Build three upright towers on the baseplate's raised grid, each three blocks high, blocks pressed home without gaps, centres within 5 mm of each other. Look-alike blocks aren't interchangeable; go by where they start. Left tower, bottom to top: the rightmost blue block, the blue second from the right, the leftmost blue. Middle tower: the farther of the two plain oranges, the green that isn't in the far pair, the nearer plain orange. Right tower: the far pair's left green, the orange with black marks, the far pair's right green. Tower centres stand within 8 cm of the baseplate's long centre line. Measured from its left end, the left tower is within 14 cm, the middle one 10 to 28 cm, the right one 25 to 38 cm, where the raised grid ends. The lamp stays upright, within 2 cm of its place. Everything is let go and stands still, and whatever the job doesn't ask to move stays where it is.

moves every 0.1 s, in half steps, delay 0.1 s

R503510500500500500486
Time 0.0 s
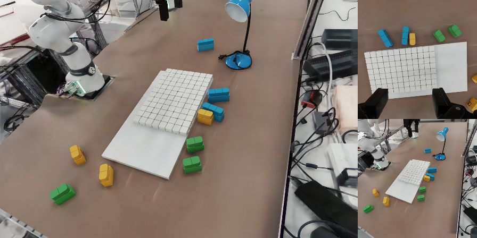C549 R486569407495600499454497411064e384514461

R504520499500500500486
R519562496500502500487
R534600492499504498500
R550642490500506497500
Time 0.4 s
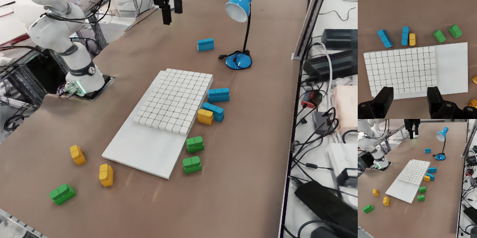C549 R487573406495600499454497411050e385515461

R560666490500510497500
R568678492500512497500
R571678492500512497500
R572674494502512496500
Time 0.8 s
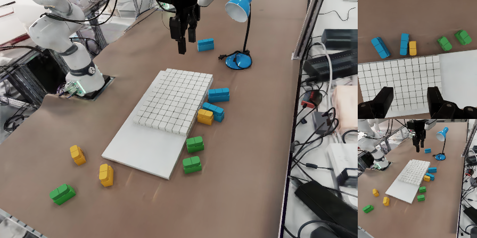C549 R496597404496600498452497412050e391518458

R574668492502512496500
R576666491502514496500
R577664490502514496500
R578666492504514495500
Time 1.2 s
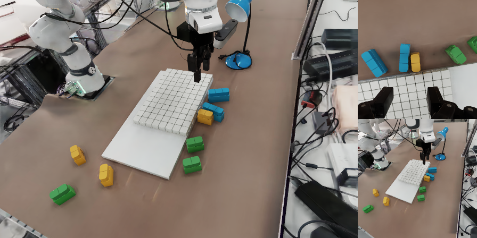C549 R506625401497600498449497414050e402525453

R584664490504514495500
R582652489504512495500
R579644489504512495500
R563602491502510496500
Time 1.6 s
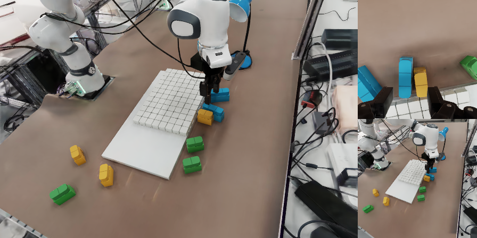C549 R514651400498600499445498416050e413536448

R548564494502508496500
R536522498502508496500
R526496501502506496500
R520486503502506496500
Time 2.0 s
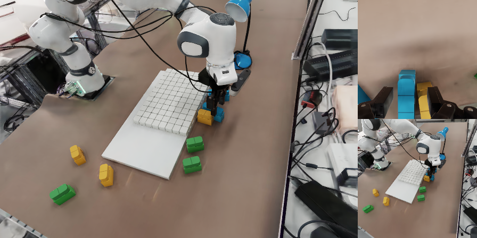C549 R519664399498600499444498417050e420545446

R515486504503506498500
R512490506503506498500
R512492506503506498500
R509494506
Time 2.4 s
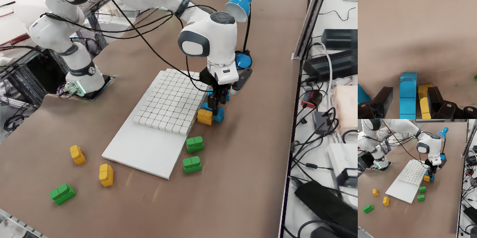C549 R521663399500600499443499418050e420545446

R505496504
hold
hold
hold
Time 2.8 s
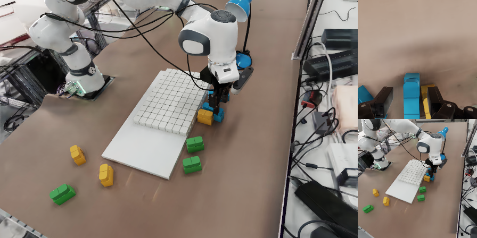C549 R522662399500600500442500419050e420545446

hold
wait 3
R500508497
R502512499
R502518499
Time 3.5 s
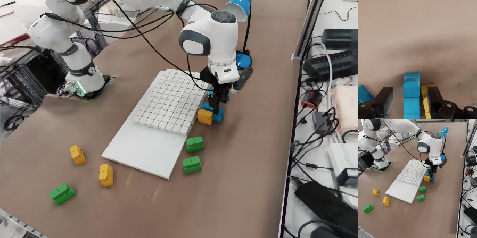C549 R521662399500600500442500419050e420546446

R504520499500502500500
R506516498
R506510498
R506504498
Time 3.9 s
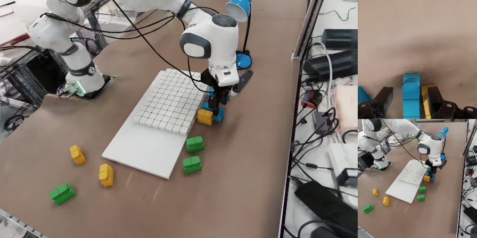C549 R521665400499600501441500419050e421547445

R505500496
R505498496
R503500498
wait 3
R502506499
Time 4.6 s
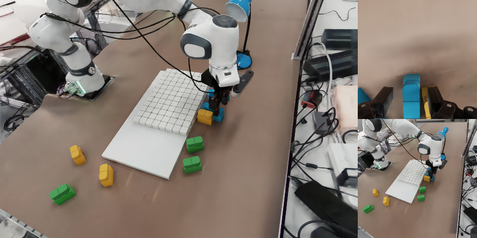C549 R522665399499600500441500419050e422548445

R500514500
R500516500
R498518501
R498520501
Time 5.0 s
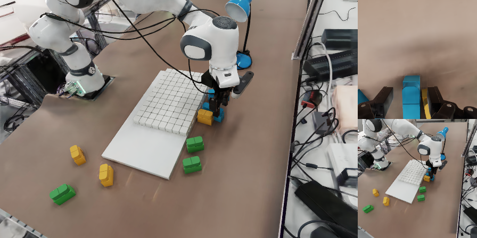C549 R522667399500600500441500419050e422548445

R498514501
R498514501
R498514501
R500516500
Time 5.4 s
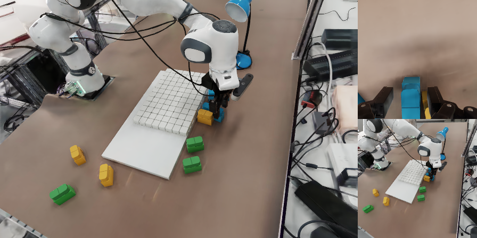C549 R522669399500600500441500419050e423550445

R500520500
R500514500
R500514500
R500514500
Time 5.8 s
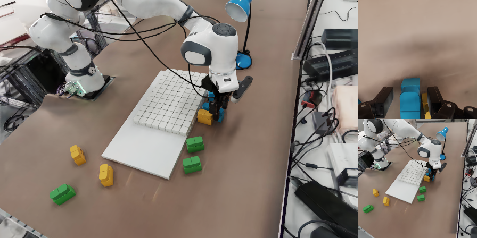C549 R522672399500600500441500419050e423550445

R500512500
R500512500
R500508500
R500504500
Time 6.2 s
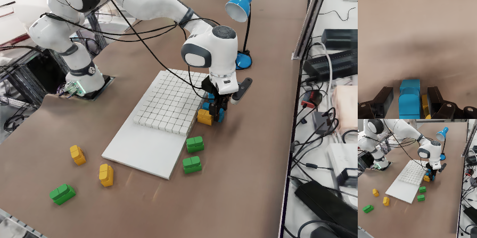C549 R522673399500600500441500419050e424551445

hold
hold
hold
R500500500500500500460
R500500500500500500460
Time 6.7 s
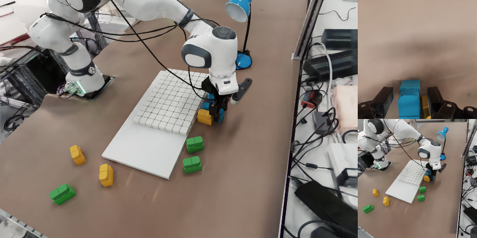C549 R522674399500600500441500419050e424552444

R500500500500500500460
R500500500500500500464
R500500500500500500470
R500500500500500500470
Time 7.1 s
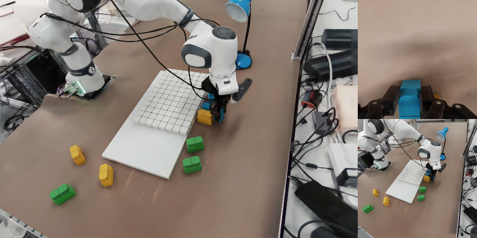C549 R522674399500600500441500419031e424551444

R500500500500500500470
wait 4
R500488500
R500476500
R498434501
R497394502
R488372511
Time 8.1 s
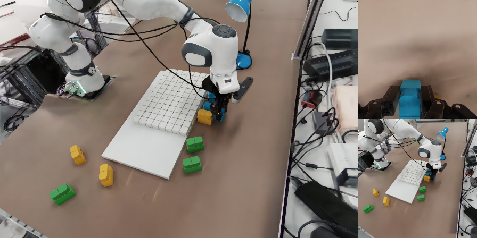C549 R523671399501600499441500419031e423550445

R480364517
R461400549501494504490
R447440577501490504490
R423476617502486506490
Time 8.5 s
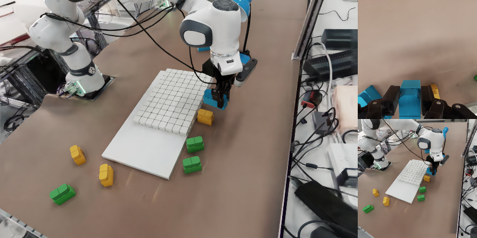C549 R524654401502600499442500419031e419543448

R404494646502482506490
R393496662500480503490
R385492667498478501490
R380486667498478501490
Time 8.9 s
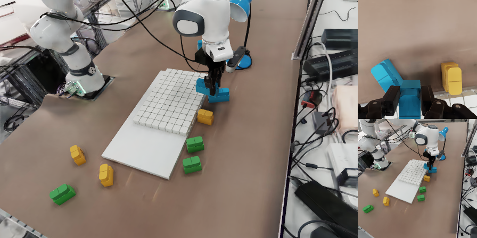C549 R517654420500600501449501414031e413533455

R379484662497478502490
R388500641496480501490
R399520620494480499490
R421530578493484500490
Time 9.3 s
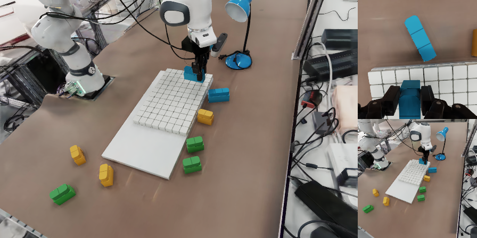C549 R504655447500600503458502409031e404524463

R439534545493488500490
R459524515493492500490
R471514501494494499490
R479508498494496499490
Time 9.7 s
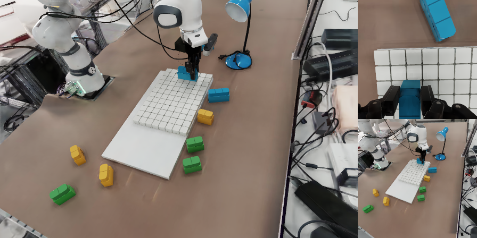C549 R498660453500600502460502408031e402522465

R483506498496496501490
R483504498496496501490
R485502496496496501490
R485502496496496501490
R485502496496496501490
R485502496496496501490
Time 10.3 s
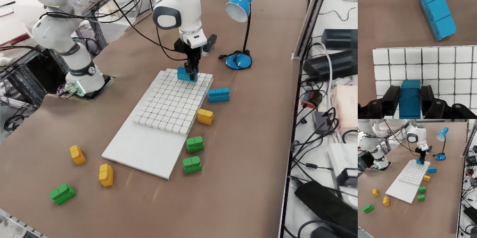C549 R498660453500600502461502408031e402522465

R486502498496496501490
R489498498
R493496500
R496492501
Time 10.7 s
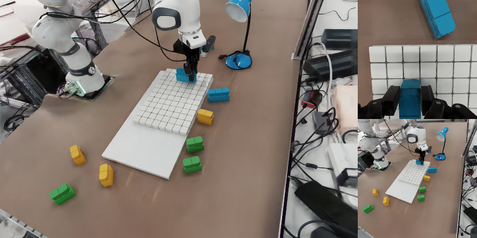C549 R497662453499600500462500407031e402522465

R496492501
R497492500
R496494501
R497496500
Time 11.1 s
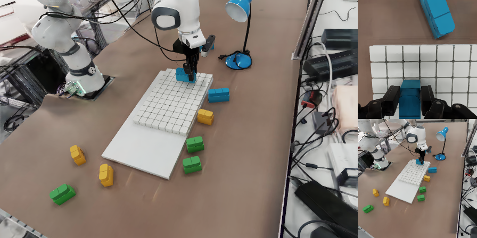C549 R496661453500600500462500407031e401522465

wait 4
R503508500
R504512499
R504516499
R507518500
R507518500
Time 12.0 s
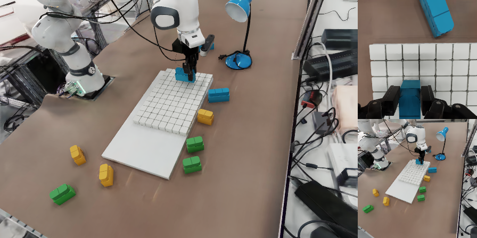C549 R496661453500600500462500407031e400521465

R509516498
R510516500
R512516499
R512516499
R510514500
R509510498
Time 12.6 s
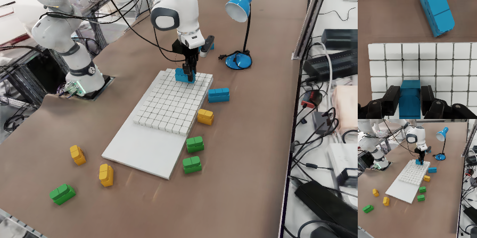C549 R496662453500600500462500407031e401522465

R509504498
R509498498
R509496498
R506502498
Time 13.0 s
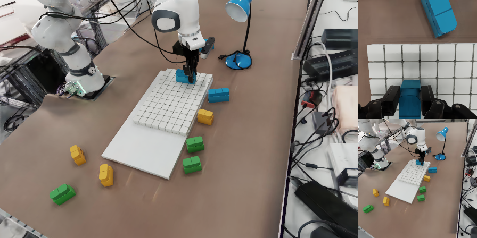C549 R496663453500600500462500407031e402522465

R502510499
R497516500
R497520500
R500522500
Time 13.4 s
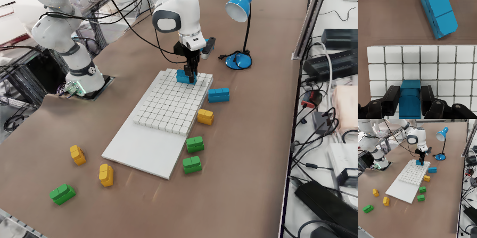C549 R497664453500600500462500407031e403523464

R500522500
R502520499
R500520497
R500520497
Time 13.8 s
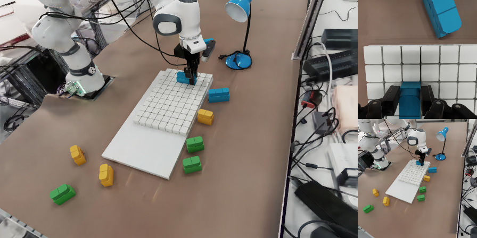C549 R497668453499600500462500407031e405524464

R500520497
R500520497
R500526497
R500526497
R500526497
R500526497
R500526497
R500526497
R500526497
R500526497
R500526497
R499512498502500499520
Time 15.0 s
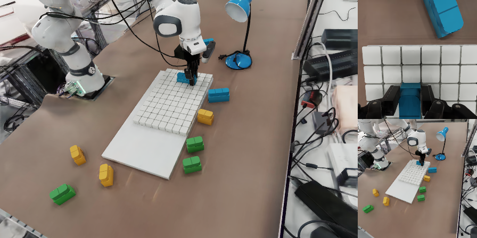C549 R497668453500600500462500407031e405525464

R500498500502500499520
R500486500502500499520
R500476500502500499514
R497438500500500500517
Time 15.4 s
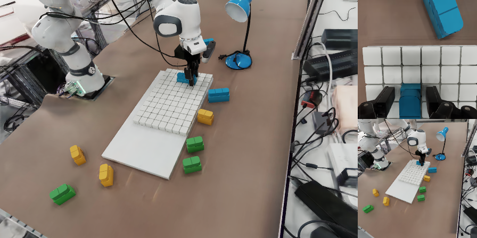C549 R497668453500600500462500407048e405524464

R493402500501500502512
R495392494501496502512
R502396489501492502500
R527430465503478500500
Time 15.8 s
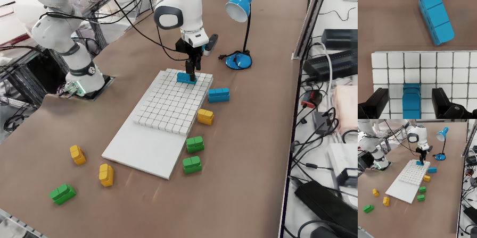C549 R500658452501600499462499407063e402522464

R553462443504466502500
R581498418504456505500
R604526402504450505500
R608562410504450505500
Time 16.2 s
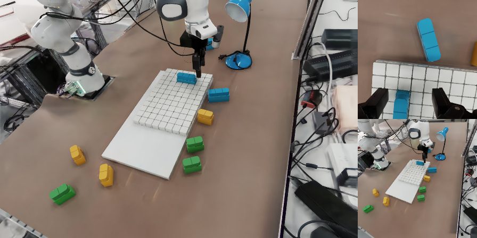C549 R508650442502600498476498403063e403523462

R602590419504454505500
R575586450504466505500
R550566473504476505500
R528532494504484505500
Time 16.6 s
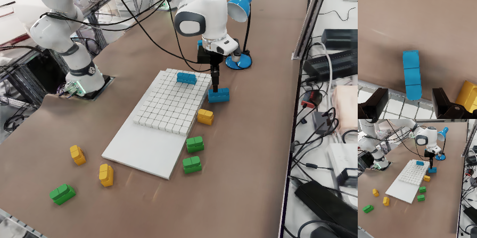C549 R521661430501600498494498400063e415535455

R514504505504488502500
R503488508504490502500
R497486510502490503500
R493488508502492503500
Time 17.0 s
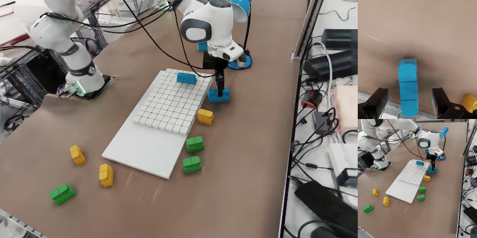C549 R524665428501600498497498400063e419540454

R492490509502492503500
R493492508504494502500
R494494505
R495494504
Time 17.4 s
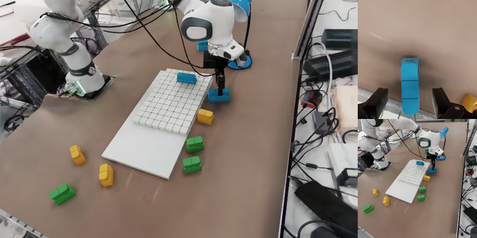C549 R524664429500600499500499400063e419540454

R497496502
R498496504
R499498506
R499500506
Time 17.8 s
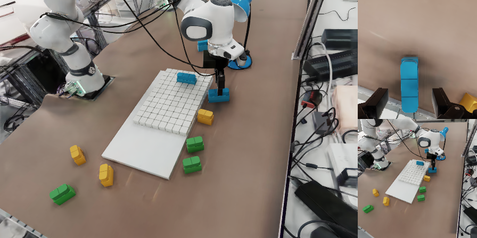C549 R524663429500600499501499400063e419540453

R498500504
R498502504
R497502502
hold
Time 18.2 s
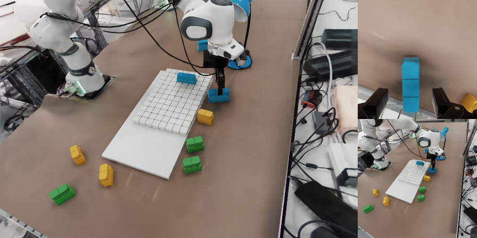C549 R524663429500600500500500400063e419540453

hold
hold
hold
hold
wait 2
